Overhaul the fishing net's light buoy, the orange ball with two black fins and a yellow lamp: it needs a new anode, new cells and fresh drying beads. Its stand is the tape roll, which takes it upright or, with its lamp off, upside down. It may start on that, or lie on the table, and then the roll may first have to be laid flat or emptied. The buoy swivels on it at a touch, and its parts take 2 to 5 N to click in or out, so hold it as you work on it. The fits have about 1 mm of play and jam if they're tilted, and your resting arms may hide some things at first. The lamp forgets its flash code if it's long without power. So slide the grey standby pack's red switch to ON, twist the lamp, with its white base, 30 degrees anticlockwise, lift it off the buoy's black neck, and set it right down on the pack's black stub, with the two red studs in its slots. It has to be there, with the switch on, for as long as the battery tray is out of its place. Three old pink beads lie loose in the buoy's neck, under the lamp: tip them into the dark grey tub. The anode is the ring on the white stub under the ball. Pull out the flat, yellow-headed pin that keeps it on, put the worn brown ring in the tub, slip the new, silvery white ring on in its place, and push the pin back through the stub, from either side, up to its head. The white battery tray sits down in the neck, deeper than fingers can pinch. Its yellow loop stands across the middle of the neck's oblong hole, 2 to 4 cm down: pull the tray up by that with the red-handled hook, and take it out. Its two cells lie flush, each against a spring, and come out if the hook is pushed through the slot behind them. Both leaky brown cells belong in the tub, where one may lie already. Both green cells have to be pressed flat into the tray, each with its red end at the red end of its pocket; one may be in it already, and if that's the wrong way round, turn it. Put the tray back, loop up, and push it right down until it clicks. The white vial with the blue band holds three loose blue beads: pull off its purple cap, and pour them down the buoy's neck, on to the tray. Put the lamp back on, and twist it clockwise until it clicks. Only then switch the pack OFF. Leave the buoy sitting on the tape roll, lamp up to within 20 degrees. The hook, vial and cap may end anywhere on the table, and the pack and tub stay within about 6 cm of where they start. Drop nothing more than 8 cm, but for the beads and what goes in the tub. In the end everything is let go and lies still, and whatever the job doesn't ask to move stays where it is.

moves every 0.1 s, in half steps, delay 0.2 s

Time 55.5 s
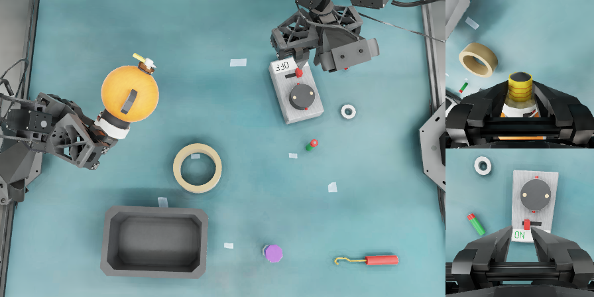C578 R548674331509596475405501468027 L457667293548588506429535561031

R483490495 L507502498475470480490
R481490494 L509502498475470480490
R481492494 L511500499472472481490
R483490495 L511500497472472481490
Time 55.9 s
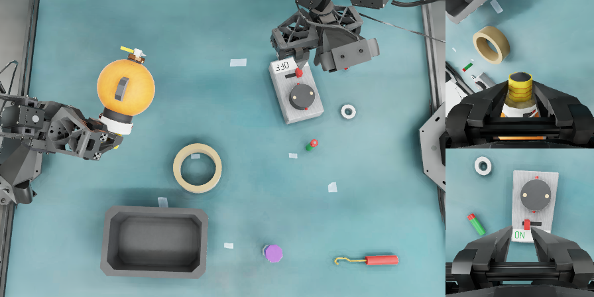C578 R548674331509596474405501468027 L460665292560580502427554541031

R481492494 L511500499470470481490
R481492494 L511500497470472481490
R481492494 L514500496470472483490
R481490494 L516498496468472482490
